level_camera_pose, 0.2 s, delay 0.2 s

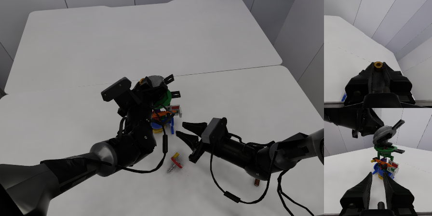R 61 561 345, -81 19 55, 56 0 83, 26. L -50 452 424, 2 22 98, 81 -58 12, 20. Camera 688, 0 80 60, 100 0 0
R515640336419519555556500583026 L488613356502522598581442512020

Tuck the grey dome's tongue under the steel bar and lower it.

R515640336419519555556500583027 L491614357495525597592463514000
